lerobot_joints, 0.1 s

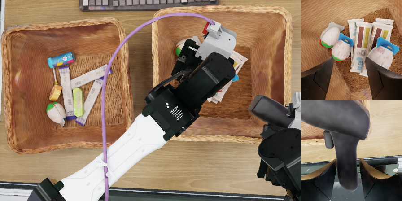R joints 35 72 81 -79 15 37, 205 -192 236, 40 -3 -92, -7 -100 0, 40. L joints -48 119 99 -29 -18 -14, 395 -49 121, 63 -24 -74, -42 -91 -6, 57. Camera 286 -11 855, 3 11 -99, 2 -99 -11
{"right_j1.pos": 35.0, "right_j2.pos": 71.8, "right_j3.pos": 81.2, "right_j4.pos": -78.8, "right_j5.pos": 15.0, "right_j6.pos": 37.3, "right_grip.pos": 48, "left_j1.pos": -47.6, "left_j2.pos": 119.2, "left_j3.pos": 99.1, "left_j4.pos": -29.1, "left_j5.pos": -17.9, "left_j6.pos": -13.7, "left_grip.pos": 70}

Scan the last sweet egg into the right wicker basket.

{"right_j1.pos": 35.0, "right_j2.pos": 71.8, "right_j3.pos": 81.2, "right_j4.pos": -78.8, "right_j5.pos": 15.0, "right_j6.pos": 37.3, "right_grip.pos": 0, "left_j1.pos": -48.4, "left_j2.pos": 111.4, "left_j3.pos": 107.8, "left_j4.pos": -51.6, "left_j5.pos": -31.2, "left_j6.pos": -27.9, "left_grip.pos": 69}
